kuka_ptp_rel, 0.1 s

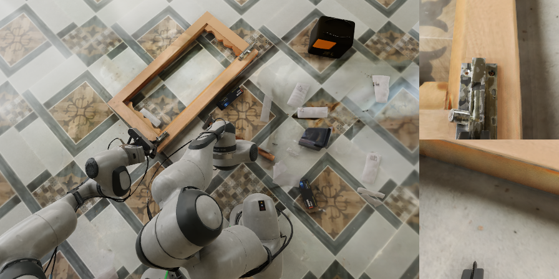R joints 61 39 -66 -159 126 115 -147, 416 -262 16, 55 39 -74, 57 -82 0, 5. L joints 31 47 -51 -128 22 175 49, 532 -82 53, 12 -55 -82, -97 -22 1, 12. Camera 219 -195 1075, 17 -11 -98, -56 -83 0

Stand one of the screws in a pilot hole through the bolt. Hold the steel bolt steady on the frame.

R: PTP_REL {A1 5.53, A2 -2.41, A3 -6.09, A4 -0.37, A5 -4.11, A6 2.77, A7 3.85}
R: GRIP(0.2)
L: PTP_REL {A1 -0.10, A2 0.07, A3 0.11, A4 0.04, A5 0.02, A6 0.06, A7 0.01}
L: GRIP(0.3)
